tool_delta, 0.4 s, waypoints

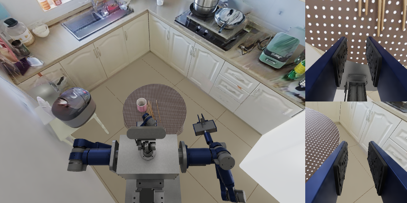R 353 1211 565, -2 39 92, 96 -25 13, 24. L -73 1330 483, 0 100 0, 100 0 6, 23. Camera 1381, -2 86 50, 100 2 0

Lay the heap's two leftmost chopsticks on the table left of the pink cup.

R500500500500500500499 L521499538500500500499
